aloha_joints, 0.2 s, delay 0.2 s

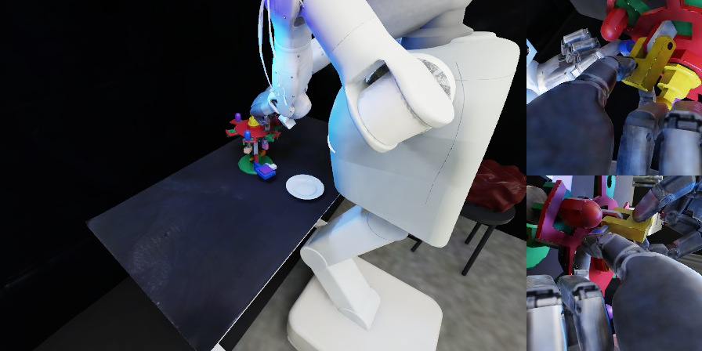R joints 116 -26 -52 72 -9 26 0, 489 -61 200, -51 64 -57, -74 1 67, 0, tips -39 -91 193, -39 -95 193, -26 -75 100, -5 -78 93, 13 -85 83. L joints 140 2 -63 114 27 -56 0, 466 -17 232, 30 -54 -79, 84 54 -4, 11, tips -39 85 192, -40 105 193, -25 77 99, -4 79 94, 15 84 84. Camera -80 660 622, 51 -60 -62, -77 -64 0
[2.443, 0.034, -1.093, 1.995, 0.478, -0.980, 0.008, 0.12, -0.039, 0.085, 0.192, -0.040, 0.105, 0.193, -0.025, 0.077, 0.099, -0.004, 0.079, 0.094, 0.015, 0.084, 0.084, 2.023, -0.458, -0.901, 1.265, -0.161, 0.460, -0.003, 0.00, -0.039, -0.091, 0.193, -0.039, -0.095, 0.193, -0.026, -0.075, 0.100, -0.005, -0.078, 0.093, 0.013, -0.085, 0.083]

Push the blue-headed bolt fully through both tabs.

[2.427, 0.005, -1.076, 1.995, 0.415, -0.995, -0.038, 0.00, -0.040, 0.085, 0.192, -0.040, 0.105, 0.193, -0.025, 0.077, 0.099, -0.004, 0.079, 0.094, 0.015, 0.084, 0.084, 2.025, -0.454, -0.896, 1.276, -0.154, 0.451, -0.013, 0.00, -0.039, -0.091, 0.193, -0.039, -0.095, 0.193, -0.026, -0.076, 0.100, -0.005, -0.078, 0.093, 0.013, -0.085, 0.083]
